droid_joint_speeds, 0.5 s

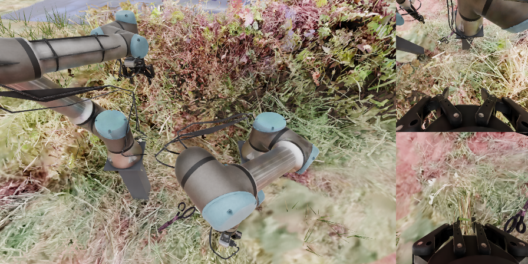R joints 216 -20 143 -213 -90 151, -274 -158 389, 0 0 -100, 42 91 0, 33. L joints 55 -118 131 -104 -90 -30, 311 254 861, 1 0 -100, 9 100 0, 87. Camera -554 -6 1437, 68 -3 -74, -2 -100 1

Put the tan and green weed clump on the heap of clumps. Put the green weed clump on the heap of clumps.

[-0.71, 0.05, -0.05, -0.05, -0.05, -0.58, 1.00, 0.00, 0.00, 0.00, 0.00, 0.00, 0.00, 0.01]
